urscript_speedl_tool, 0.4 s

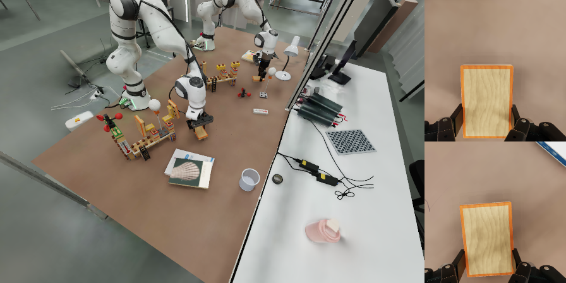R -39 818 704, 2 100 1, -91 2 -42, 63. L 460 817 1305, 1 100 -2, -3 2 100, 63. Camera 860, 5 80 60, 100 -6 0

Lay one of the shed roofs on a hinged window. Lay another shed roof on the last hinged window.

speedl(in_tool([0.000, 0.000, 0.000, 0.00, 0.00, 0.00]), a=5) # right
rq_move(189) # right
speedl(in_tool([-0.001, 0.000, 0.003, 0.00, 0.00, 0.00]), a=5) # left
rq_move(188) # left
